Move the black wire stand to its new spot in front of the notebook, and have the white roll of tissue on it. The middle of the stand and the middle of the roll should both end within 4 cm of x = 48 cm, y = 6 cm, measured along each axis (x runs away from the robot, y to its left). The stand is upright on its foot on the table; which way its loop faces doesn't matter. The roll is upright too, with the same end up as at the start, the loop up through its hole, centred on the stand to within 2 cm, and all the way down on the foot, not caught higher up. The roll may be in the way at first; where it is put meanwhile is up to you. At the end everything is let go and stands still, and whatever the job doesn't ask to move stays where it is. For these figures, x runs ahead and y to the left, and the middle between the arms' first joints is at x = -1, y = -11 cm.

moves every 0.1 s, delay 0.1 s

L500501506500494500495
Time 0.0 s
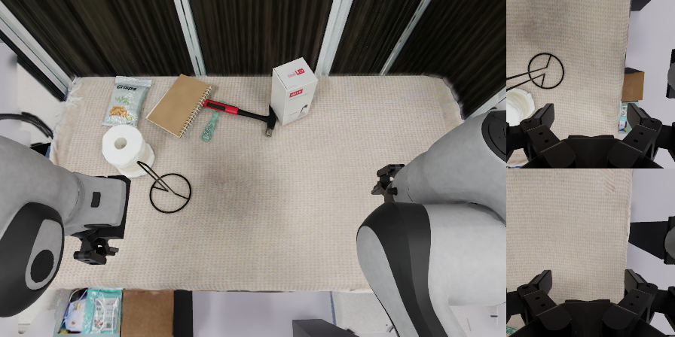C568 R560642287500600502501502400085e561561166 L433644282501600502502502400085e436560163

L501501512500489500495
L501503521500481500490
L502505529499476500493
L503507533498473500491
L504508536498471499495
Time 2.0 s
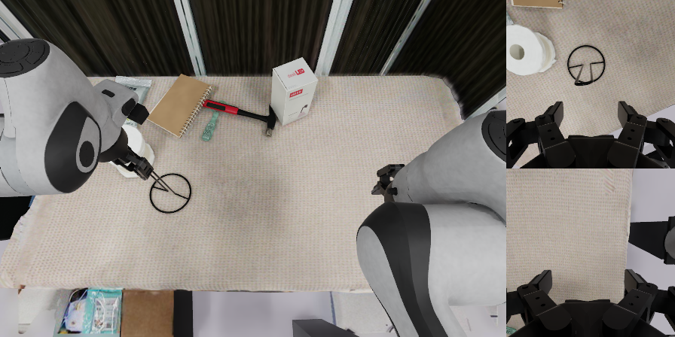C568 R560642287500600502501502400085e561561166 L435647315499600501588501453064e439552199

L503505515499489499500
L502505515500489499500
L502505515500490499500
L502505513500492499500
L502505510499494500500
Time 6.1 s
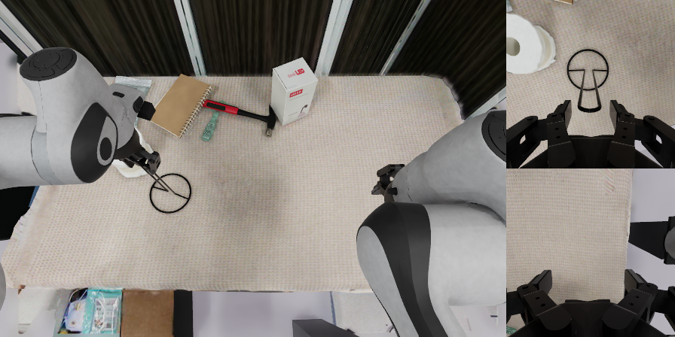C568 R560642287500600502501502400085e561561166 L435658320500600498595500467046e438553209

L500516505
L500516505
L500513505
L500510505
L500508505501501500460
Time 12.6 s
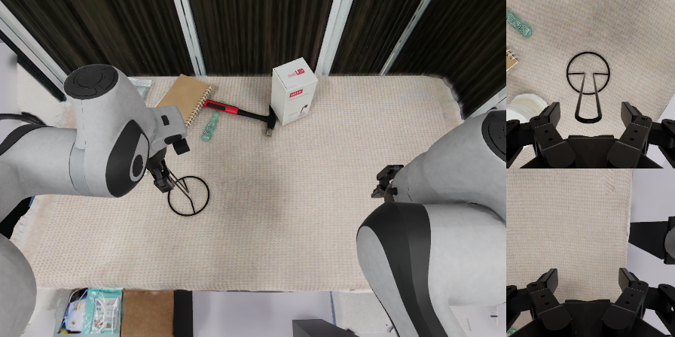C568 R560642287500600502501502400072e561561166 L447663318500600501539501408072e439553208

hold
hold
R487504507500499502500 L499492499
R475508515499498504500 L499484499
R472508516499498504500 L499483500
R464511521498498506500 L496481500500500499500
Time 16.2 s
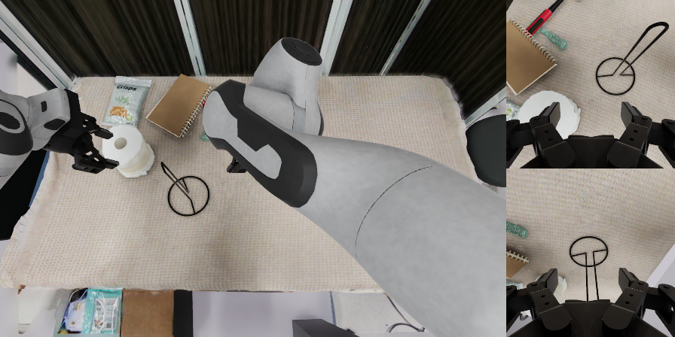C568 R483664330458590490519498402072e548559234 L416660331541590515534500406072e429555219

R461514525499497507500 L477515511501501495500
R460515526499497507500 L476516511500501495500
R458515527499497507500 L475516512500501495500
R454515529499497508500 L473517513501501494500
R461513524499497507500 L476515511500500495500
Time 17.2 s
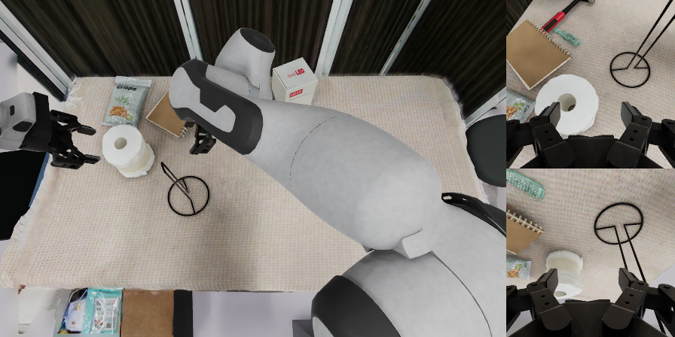C568 R457671345448584486524499403072e539574254 L400667338553583519532501405072e421561233

R458515523498496507500 L475520512500500495500
R453516525498496508500 L473521513500500495500
R461514521498497507500 L476519511500500496500
R459516520497497507500 L476522510500501496500
R458518520497497507500 L477524510500501496500
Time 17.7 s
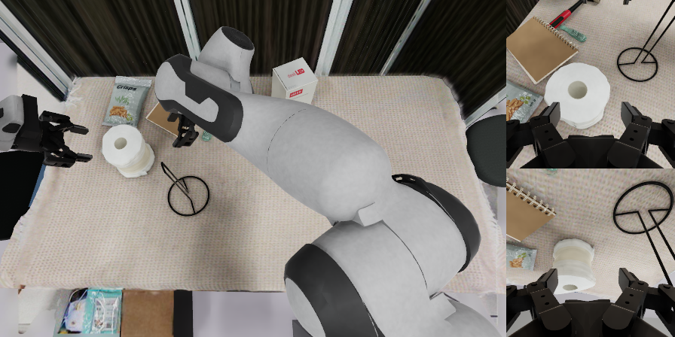C568 R445676352444581484527500404072e534585263 L392672341557580520532501405072e415566240

R457517520497498507500 L477525510500501495500
R460517518497498506500 L478524509500500496500
R465517514497499505500 L482525507499500497500
R470516510497499504500 L486524506
R475514507498499503500 L490521505499500498500
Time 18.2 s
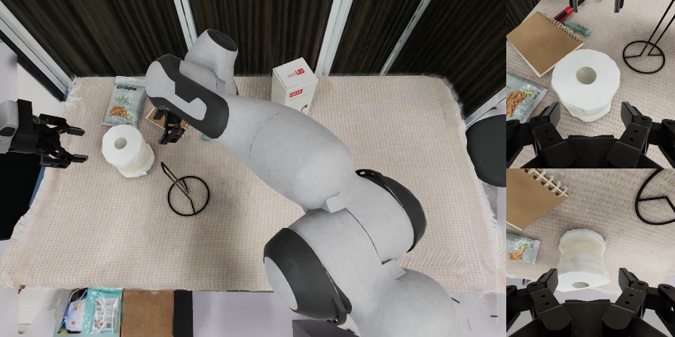C568 R433681356440578482530501405072e529597269 L386679343560577520531501405072e411572246

R479512505498500502500 L492519504
R482510504 L493516503
R485508503 L493515502
R486508503498500501500 L493514502500499498500
R487508503 L493514502
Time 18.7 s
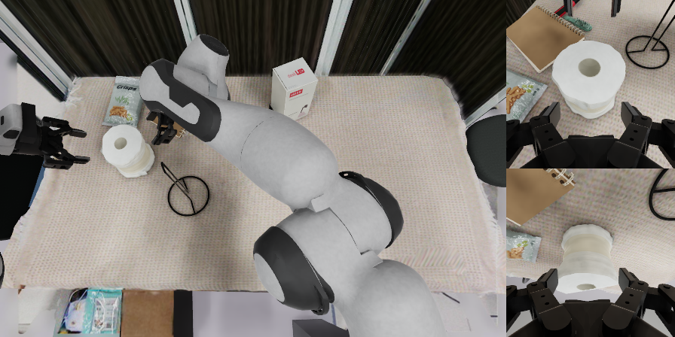C568 R427685358438576482530501405072e526604271 L385683344561577520530501405072e409575249

R488509502 L492514501
R490508502 L493512501
R493506501 L494510501
R495505500 L496508501
R496504500 L496507501
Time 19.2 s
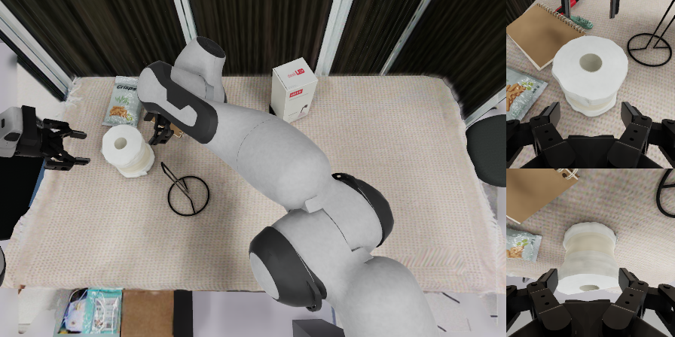C568 R425686358437576482530501405072e525607272 L384686345562576521531501405072e408576250

R496503500 L497506501
R496503499 L497504501
R497503500 L499502501
R498503500
R499502500
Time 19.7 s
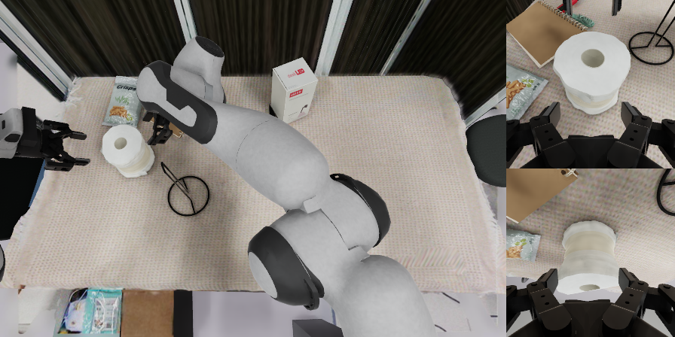C568 R424687358437575480530500405072e524609272 L383687345562575521531501405072e406577251

hold
hold
hold
hold
L500500498
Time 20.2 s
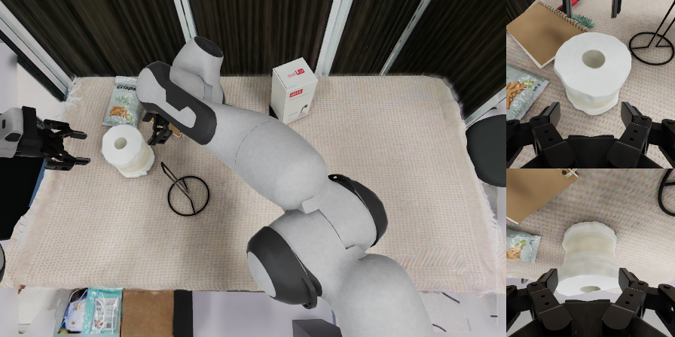C568 R424687359438576480530500405072e524610272 L383687345562575521531501405072e406578251

hold
hold
hold
L500500498
L500500498
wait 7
R503515499 L502514498
R504530498 L505529497
R504529499 L504529498
R501537501 L504539501
R498543504502500502500 L504545506
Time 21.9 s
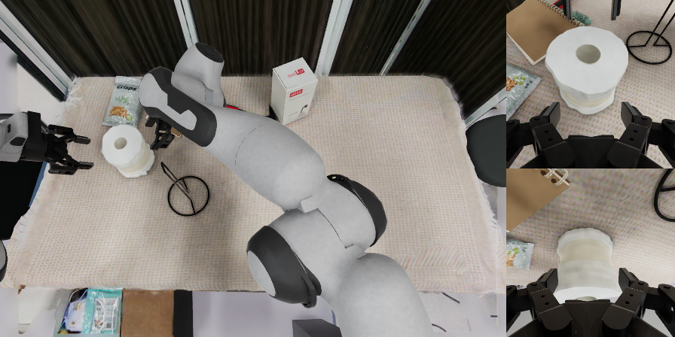C568 R425693357439576478530497405072e524611273 L384692343563575519532497405072e406579252

R496547505503500503500 L504550508503501502500
R487544503503500503500 L511547512504501501500
R481537503503500503500 L515540515504500501500
R477527504503500503500 L516530518505499501500
R475516506504500503500 L516519519505499501500
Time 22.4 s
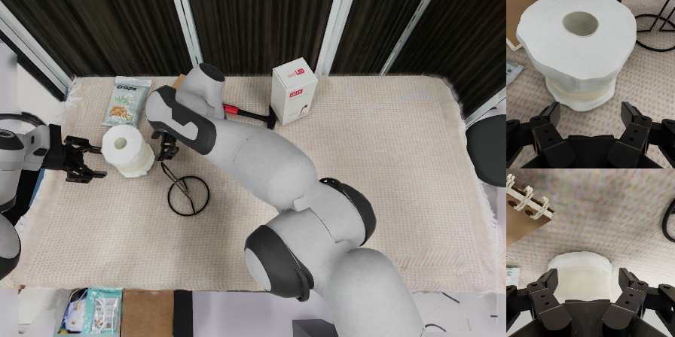C568 R424707354439576477530496405072e522618274 L388706342564575516530495405072e404584256

R475509507505500502500 L515511518505499502500
R477505507504501502500 L514507517505499502500
R480504507504501502500 L512505515505499502500
R484504508503502501500 L509505512504499501500
R486505508503502501500 L508505510504498501500
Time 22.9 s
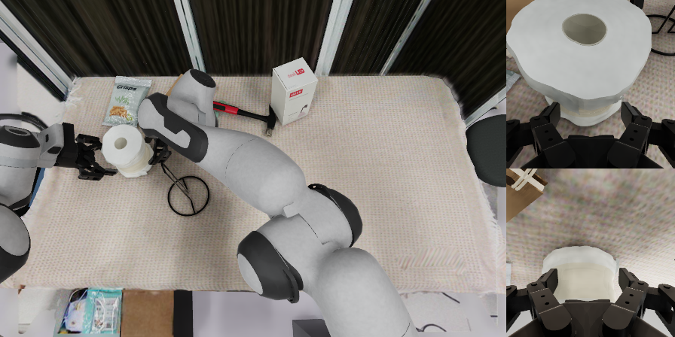C568 R417709353438575477532497405072e519623273 L393709345563575517529496405072e405586258

R486505507502502501500 L509506510504498501500
R485505505502502501500 L511506511504498501500
R484505504 L513505511504498501500
R486505504502501501490 L512505510504499501490
R487505503502501501490 L512504509503499501490
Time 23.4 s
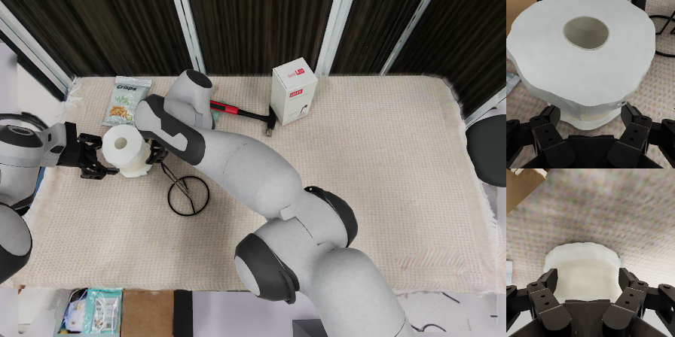C568 R415709353438576478531498405070e518625273 L394709346563576517530497405070e406586258

R488505502502501501493 L512504508503499500493
R488506500 L513505507
R488506499 L513505507
R487505499 L513505507
R488505499 L513504507
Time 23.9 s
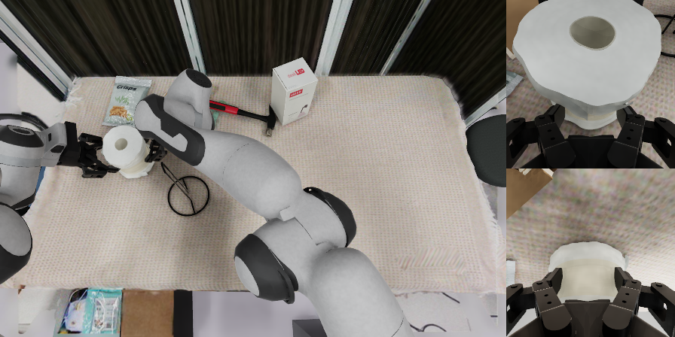C568 R415709354438576479531498405062e518626272 L393709347563576518531497405062e406586258

R488504499 L513504507
R489504499 L513504507
R489503499 L513503507
R489503499 L512503507
R489503499 L513503507
R489503499 L513503507
R489503499 L512503507
R489503499 L512503507
R489503499 L513503507
R489503499 L513503507
R489503499 L513503507
R489493499 L513493507
R490482499 L513482507
R491463498 L514464506
R493445496 L515446504
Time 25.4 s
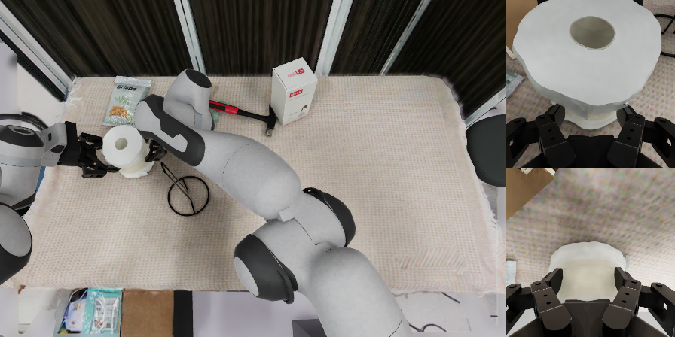C568 R415708355438576479530499405062e518626272 L393708347562576519531498405062e407585258

R497428492 L518429500
R502418486 L523418494
R507415480 L527414488
R511415476 L530415484
R514418473 L533417481
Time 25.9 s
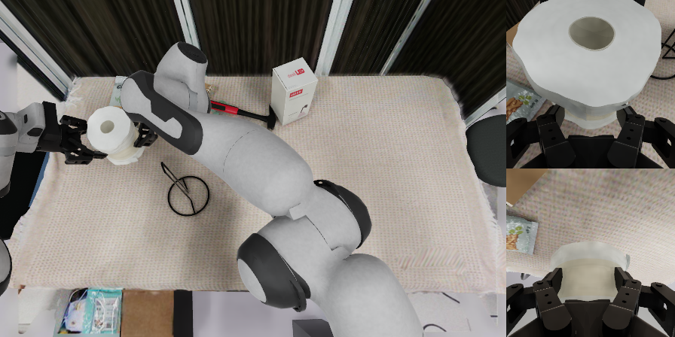C568 R415684356437576482530502404062e520612271 L394685349561576522533502405062e411574249

R516421472 L534420479
R518423470 L536422478
R519424469 L536423477
R522426467 L539425475
R524428465 L541427473
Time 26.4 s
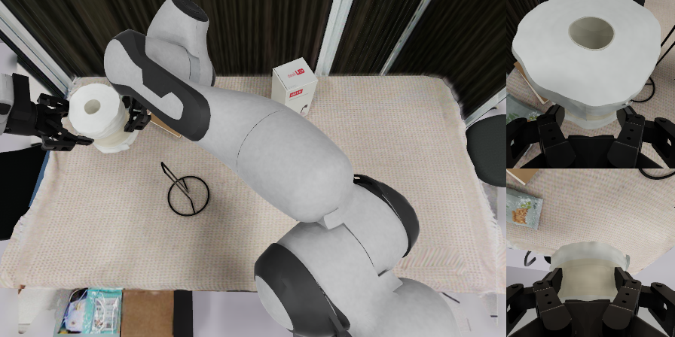C568 R422655352438576482530502405062e527592264 L400656344562576522533501405062e418562235

R530432460497499502500 L546432468
R534437456497499502500 L551436464
R536452454497500502500 L553451462
R537465453497500503500 L554465462
R536476453498500503500 L553477462
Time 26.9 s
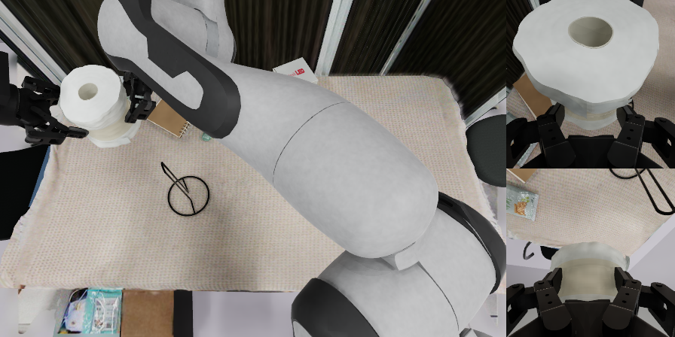C568 R434632343440578481530501405062e536575254 L413632335562575522532501405062e426555219

R525486462498499504500 L542487470
R525493463499499504500 L542494470
R526497463499499505500 L543499470
R529499462499499505500 L546501469
R523497468500500505500 L540500475
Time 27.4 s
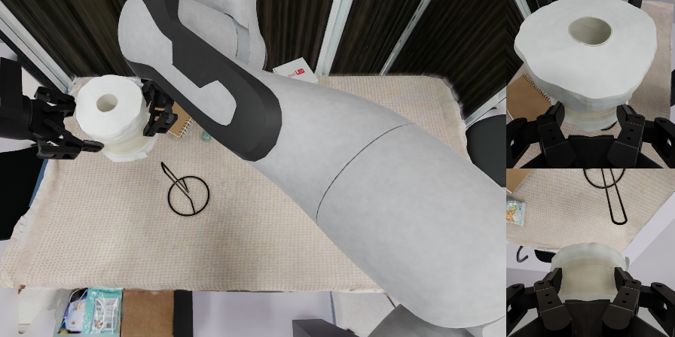C568 R446629333441578480530498405062e543564242 L425628325563575520531499405062e432552206

R520500470501500505500 L538504478
R516503474501500505500 L533507482
R513506477501500505500 L531510485
R510506481501500505500 L528510489
R504506486502501506500 L522510494
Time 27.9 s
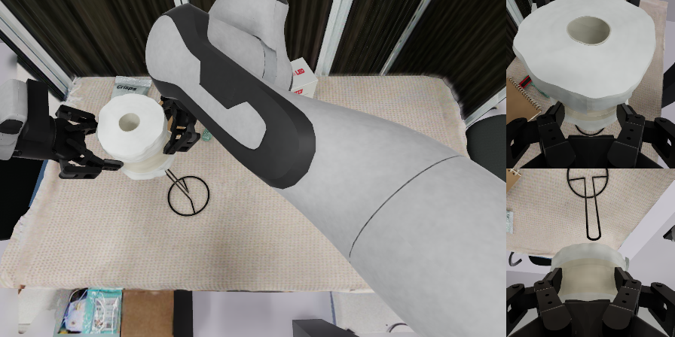C568 R456632325441578478531497405062e547559234 L434631317562576518530498405062e435552197

R499505491502501506500 L517509499502498499500
R496504494502501506500 L514508502503499499500
R495503496502501505500 L513507504503499499500
R494503497502501505500 L512506505503499499500
R493503498502500505500 L511506505503500499500
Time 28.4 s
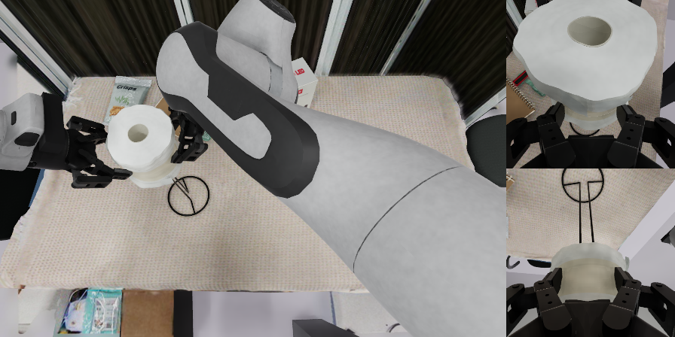C568 R458636322441578478531497405062e548558232 L436636315561577518531497405062e436552195

R493502498502500506500 L510506505504500498500
R492500498502501506500 L510503506504500498500
R492498499502501506500 L509501507504500498500
R492496499502501505500 L509499507504501499500
R492495499502501505500 L509498507504501499500
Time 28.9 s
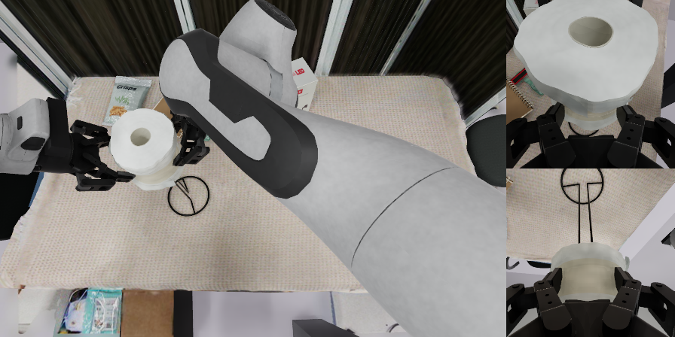C568 R458639322441578478531497405062e548558232 L437638314562577518532497405062e436552195

R492495500502501505500 L509498507504501499500
R492495499502501505500 L509498507504501499500
R492495498502500504500 L510499506503501499500
R493495498501500504500 L510499505503501498500
R493495497501500504500 L510499505
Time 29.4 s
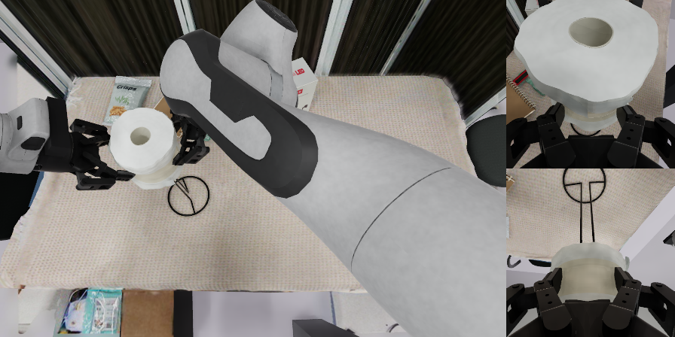C568 R458639322440577479531498405062e548558232 L437638315561577519531498405062e436552195

R493495497501500504500 L510499504
R494501498501500504500 L510505505
R494508498501501504500 L511511506
R494514498501501504500 L511517506
R494517498500501504500 L511521506
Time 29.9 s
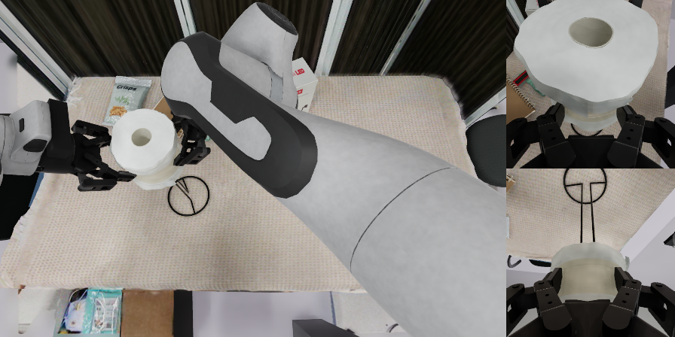C568 R458640322440577480531499405062e548558232 L437639315562576520531499405062e436552196

R493512499500500503500 L510516506
R491511499500500504500 L508514506
R490510500500500504500 L508512507
R490509500501500504500 L507512507
R490507500501500503500 L507509507
